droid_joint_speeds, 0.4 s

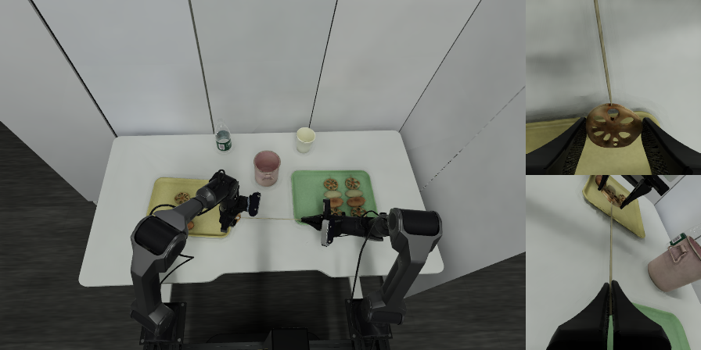R joints -6 114 -32 -81 -64 -28, 294 -136 67, 32 86 -39, 80 -2 60, 1. L joints -32 112 -75 -1 56 73, 311 107 61, -1 -4 -100, -98 22 0, 54. Camera -96 30 1034, 50 -2 -86, -2 -100 2

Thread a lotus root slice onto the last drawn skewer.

[0.00, 0.00, 0.00, 0.00, 0.00, 0.00, 1.00, -0.12, -0.01, 0.00, 0.06, -0.09, -0.16, 0.48]
